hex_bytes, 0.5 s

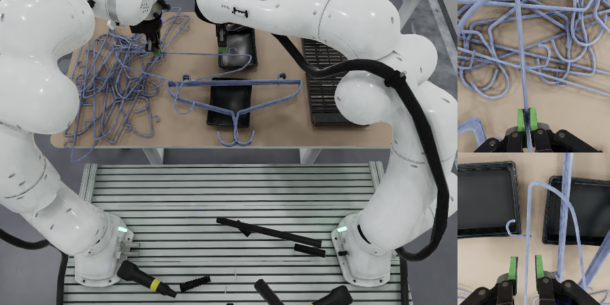R -22 790 740, 1 100 0, 1 0 -100, 19. L -241 832 750, -4 100 3, 6 -3 100, 4. Camera 945, 0 91 42, 100 0 0

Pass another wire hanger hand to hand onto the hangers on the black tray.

800800800800800800C237D27697F0801808740FF3
